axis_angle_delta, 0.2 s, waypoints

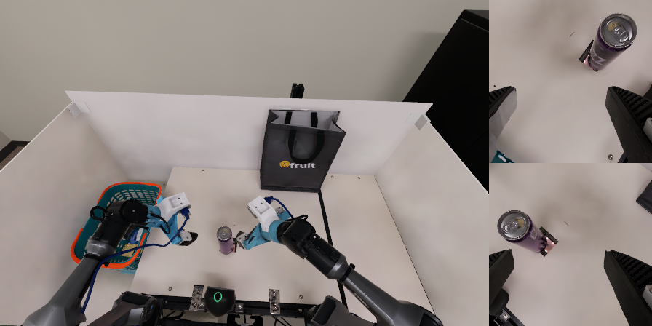R 228 -64 226, 44 39 -81, 66 -76 -1, 94. L 236 167 204, 30 -42 -86, -84 -55 -3, 93. Camera -66 -39 886, 65 3 -76, 5 -100 1

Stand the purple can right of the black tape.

right position: -1.0 2.3 -1.5; rotation: -0.32 0.02 0.95 3.7
left position: -0.2 1.6 0.5; rotation: -0.20 -0.13 0.97 5.0; gripper: 9.4
